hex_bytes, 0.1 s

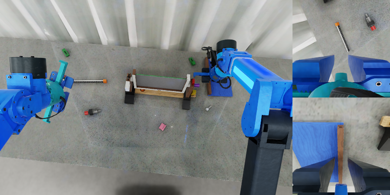R 272 720 382, 1 97 26, -100 0 3, 26. L -238 517 242, 2 84 54, -38 50 -78, 26. Camera 750, 0 92 38, 100 0 0

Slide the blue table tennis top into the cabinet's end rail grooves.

8037FF825800800800B18800800800800800800B35
